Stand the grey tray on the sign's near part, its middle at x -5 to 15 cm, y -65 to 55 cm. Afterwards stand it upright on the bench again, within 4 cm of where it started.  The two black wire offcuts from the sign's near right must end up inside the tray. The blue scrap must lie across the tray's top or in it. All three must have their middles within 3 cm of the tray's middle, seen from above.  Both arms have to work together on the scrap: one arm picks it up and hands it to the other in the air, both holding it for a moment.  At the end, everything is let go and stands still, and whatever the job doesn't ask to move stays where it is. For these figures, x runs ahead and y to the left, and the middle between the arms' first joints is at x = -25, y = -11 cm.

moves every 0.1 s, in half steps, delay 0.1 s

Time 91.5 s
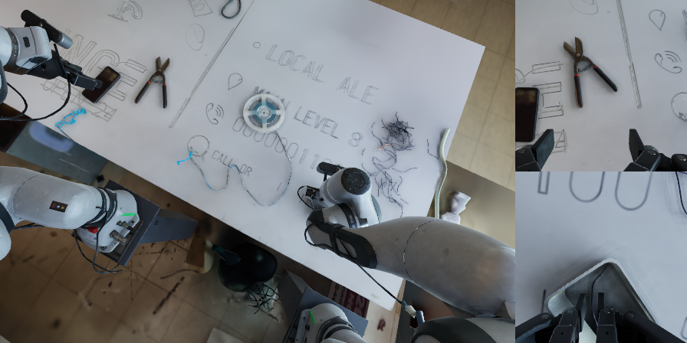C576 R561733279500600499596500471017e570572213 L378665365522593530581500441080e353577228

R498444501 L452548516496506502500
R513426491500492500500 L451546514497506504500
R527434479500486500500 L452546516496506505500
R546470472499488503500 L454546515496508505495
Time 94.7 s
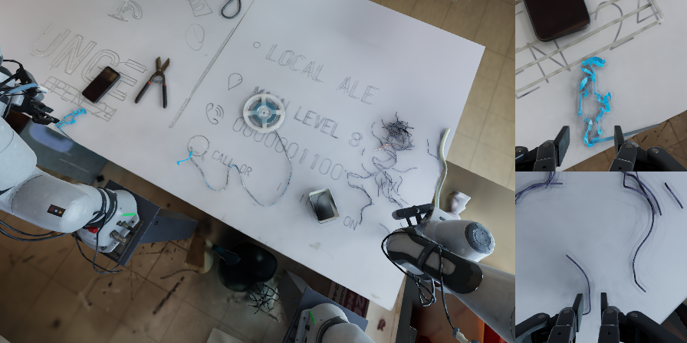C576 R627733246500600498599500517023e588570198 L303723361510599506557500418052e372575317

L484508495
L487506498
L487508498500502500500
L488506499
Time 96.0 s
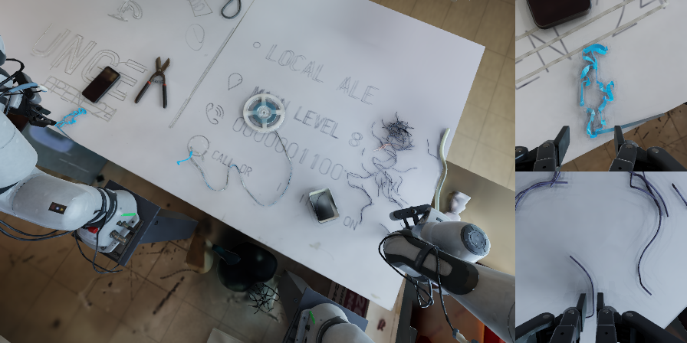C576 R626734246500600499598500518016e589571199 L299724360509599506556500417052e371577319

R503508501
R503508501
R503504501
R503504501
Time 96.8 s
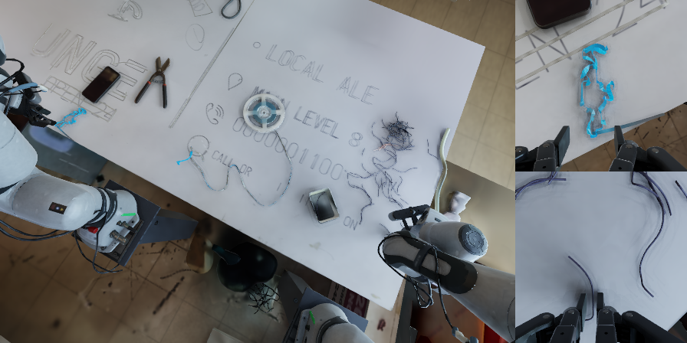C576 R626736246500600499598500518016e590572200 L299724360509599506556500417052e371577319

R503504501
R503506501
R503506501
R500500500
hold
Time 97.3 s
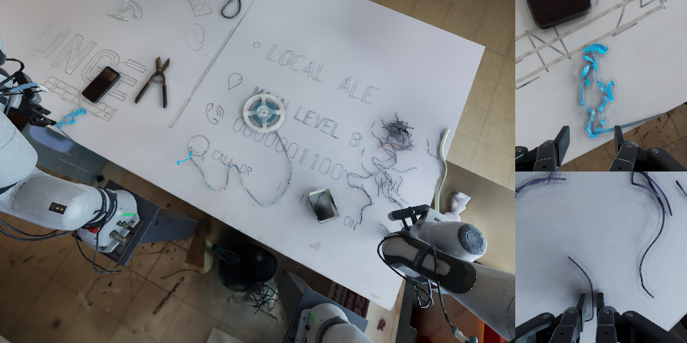C576 R626736246501600499598500518016e590572200 L299724360509599506556500417052e371577319

hold
hold
R500500500500500500495
R500502500500500500495
R500502500500500500495
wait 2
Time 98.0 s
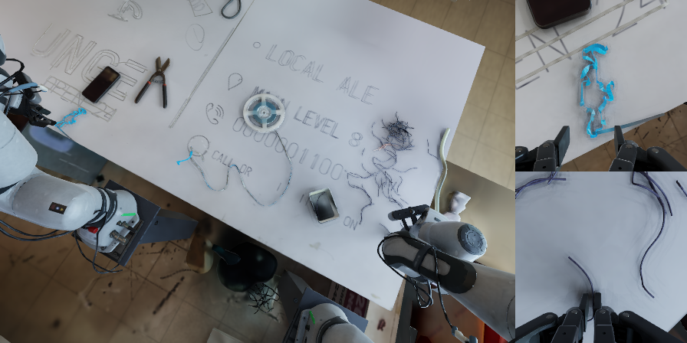C576 R626736246501600499598500518011e590572200 L299724360509599506556500417052e371578320

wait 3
L504516500
L507532501498500501500
R500502500500500500490 L504546500
R500502500500500500490 L502548504
R500502500500500500493 L499532503
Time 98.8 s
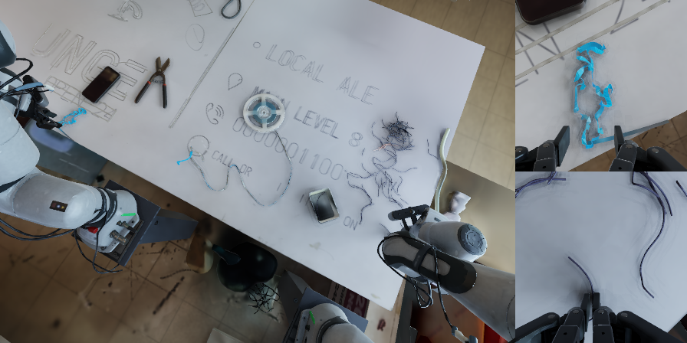C576 R626736246501600499598500518005e590572200 L301731360509599505556499417052e371581324

L496518502
L499504503
L500504500
R500476500 L499502498500498500460
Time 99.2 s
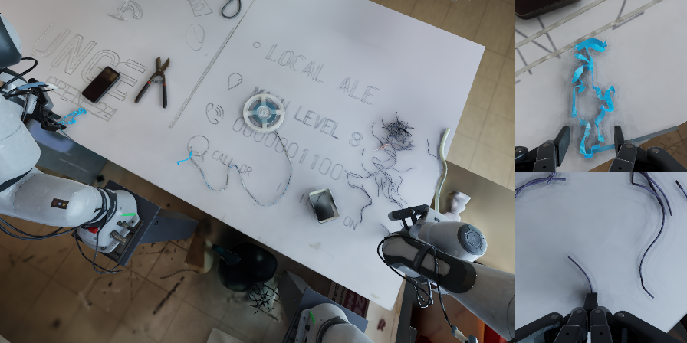C576 R626736246501600499598500518003e589572199 L301735360509599505556499417052e370584327

R500450500 L497500499500498500460
R501430497 L498500501500500500460
R497432495 L501500502498500501461
R496466497 L500500500498500501472
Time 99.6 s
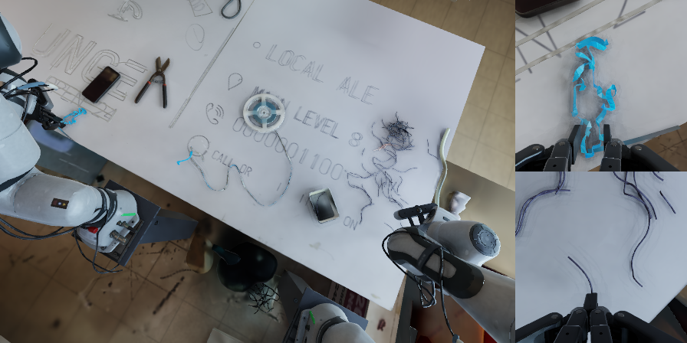C576 R626726247501600499598499518003e583568195 L301735360509599505557499418024e370584327

R499490498 L499498498498500501481
L501474506500500500481
L505456513500500500481
L507448514
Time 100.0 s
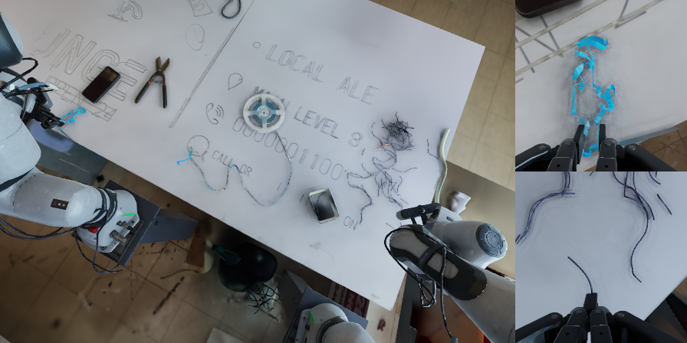C576 R626724246500600499598500518003e579566193 L300733361509600505557499418020e370583326

L505474502e498478474
L504482500e496484479
L505480504
L504476507
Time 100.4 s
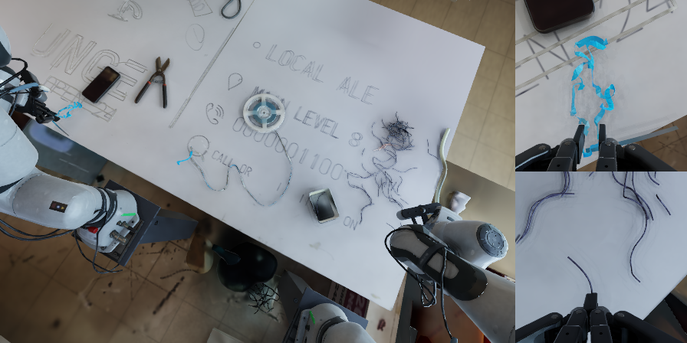C576 R626724246501600499598500518003e579566192 L301726363509599505557499418020e371579321

L504482503
L503486501
L504484503
L504484503
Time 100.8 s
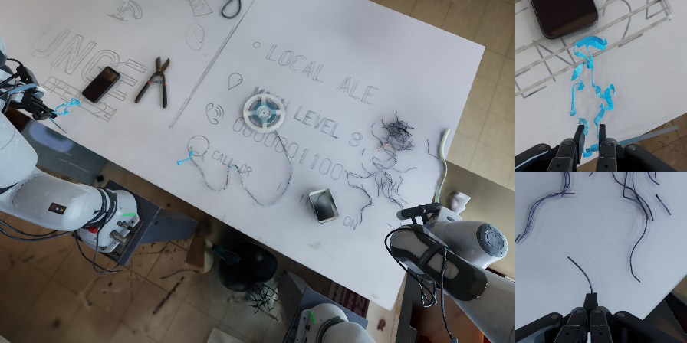C576 R626724246501600499598500518003e579566192 L301723364509600505557499418020e372577319

L504484503
L504490500
L504494500
hold
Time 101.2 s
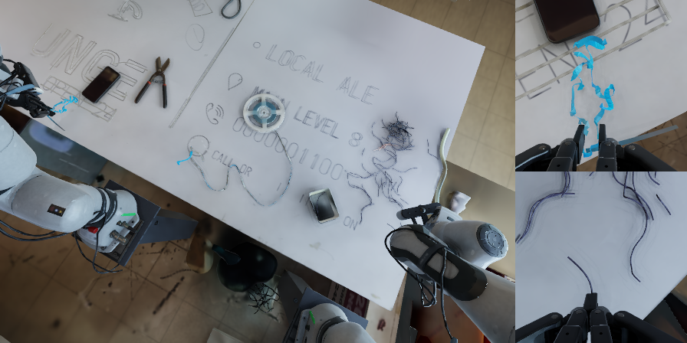C576 R626724246501600499598500518003e579566192 L301720364509599505557499418020e372575317

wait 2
R484498508 L520498499
R471494517500498500498 L537496497
R452492529 L556496495
R447490532500498500498 L564494494
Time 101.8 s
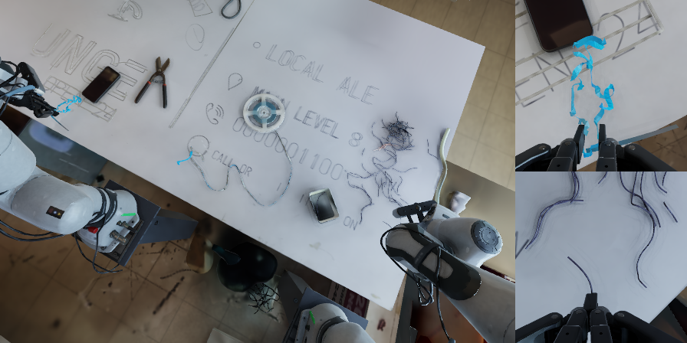C576 R622723249501600499598499520003e577566193 L307720364509599505557498418019e374573314

R442492532500496500498 L570494495
R442492532 L567494494
R442492532500498500498 L564494494
R442492532501496502498 L565494495e478476441
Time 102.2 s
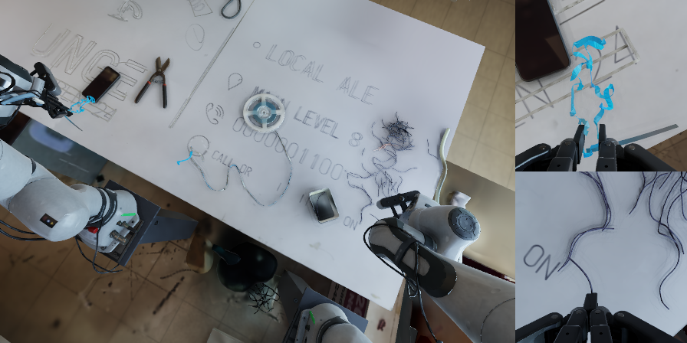C576 R610721256501600499598499522003e572565193 L321719363509599504557498418019e375569304

R442492528 L566494497e465478437
R442494528500498500498 L563492496
R441496529498496501498 L564494494500502500490
R441496529 L567494494
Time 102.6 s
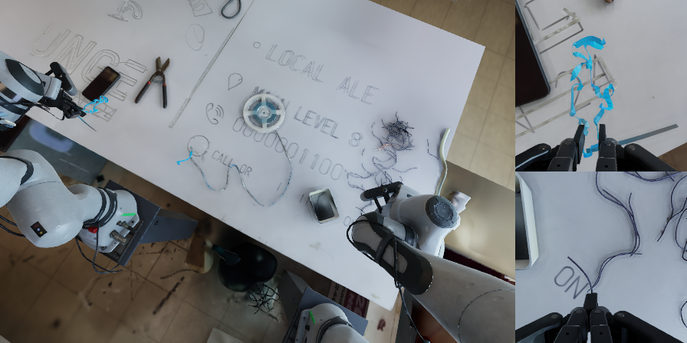C576 R598720262501600499597500525003e568564193 L336718363509599504556498417019e368565292

R441496526500498500498 L563492496e445498445
R439496525 L565492495
R437498522500496500498 L566498497
R440500522 L567496499
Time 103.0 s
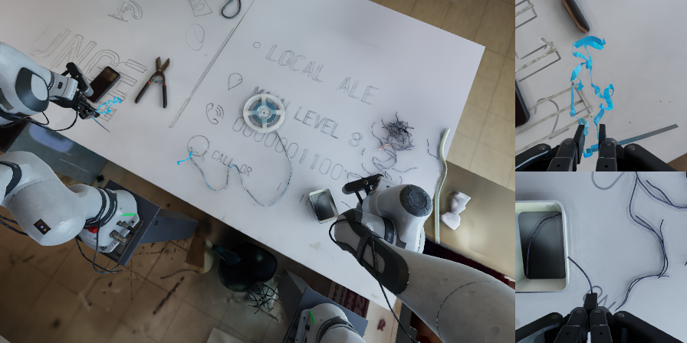C576 R585719267501600499596500528003e565564194 L350717361510599504556498417019e357564282

R440502522500498500498 L563494496
R436502524500496500498 L565492495
R447518519 L565494495
R456532516 L565494495
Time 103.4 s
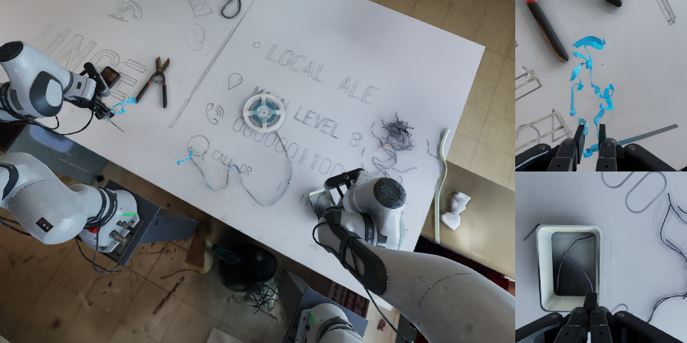C576 R572719271501600499595499530003e564565196 L364715361509599504556498417019e357564279

R479548511 L564494494
R493548508 L566494493
R503544505 L566496488
R500540504 L566496488501502502490
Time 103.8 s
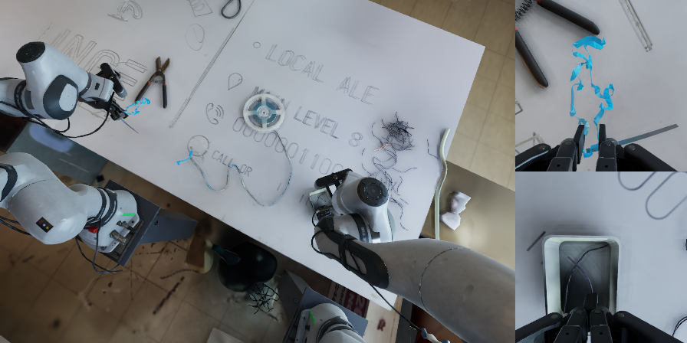C576 R568728272501600499595500530003e570568205 L378714359509599504556498417019e359563278

R498528505 L565496486
R500516504 L565496486
R500506504501498502515 L566496484
R499504503501498502515 L565496482
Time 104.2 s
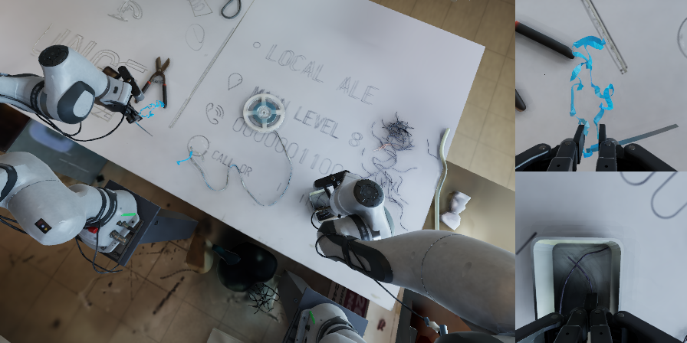C576 R569733272501600499595500531004e574571210 L392714356508600504555499416019e361563278

R498504501501500502513 L566498479
R498502501 L566498479
R498476501498502501500 L565498477
R498450501497504499500 L562498477
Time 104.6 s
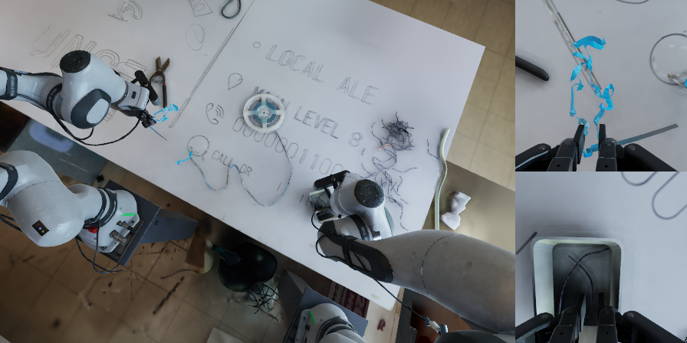C576 R568733273500600499595500531018e573571209 L406713352509600504555499416019e364562278

R499438498492516497500 L561500475
R495448496487528496500 L563500474
R490466507484532499507 L562502472
R491470518484532499507 L562502472
